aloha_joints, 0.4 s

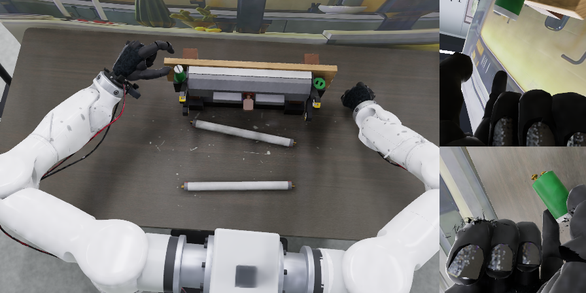R joints -10 -41 -39 -69 -45 13 -5, 574 -379 49, 8 -26 -96, -96 -30 0, 17, tips 9 -141 201, 7 -164 192, 2 -128 109, 15 -127 98, 24 -125 89. L joints 15 -23 17 -86 -4 -40 48, 507 205 361, -5 -99 -10, 92 -9 38, 30, tips -15 139 192, -8 172 187, -18 123 105, -6 123 92, 0 126 80. Camera -41 48 1253, 34 1 -94, 7 -100 1
[0.253, -0.400, 0.292, -1.508, -0.064, -0.704, 0.836, 0.33, -0.015, 0.139, 0.192, -0.008, 0.172, 0.187, -0.018, 0.123, 0.105, -0.006, 0.123, 0.092, 0.000, 0.126, 0.080, -0.181, -0.718, -0.679, -1.196, -0.778, 0.230, -0.081, 0.19, 0.009, -0.141, 0.201, 0.007, -0.164, 0.192, 0.002, -0.128, 0.109, 0.015, -0.127, 0.098, 0.024, -0.125, 0.089]

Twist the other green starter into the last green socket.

[0.254, -0.400, 0.291, -1.508, -0.064, -0.704, 0.836, 0.36, -0.015, 0.139, 0.192, -0.007, 0.172, 0.187, -0.018, 0.123, 0.105, -0.006, 0.123, 0.093, 0.000, 0.126, 0.080, -0.431, -0.643, -0.244, -1.193, -1.027, 0.113, 0.017, 0.00, 0.009, -0.141, 0.201, 0.007, -0.164, 0.192, 0.002, -0.128, 0.109, 0.015, -0.127, 0.098, 0.024, -0.125, 0.089]
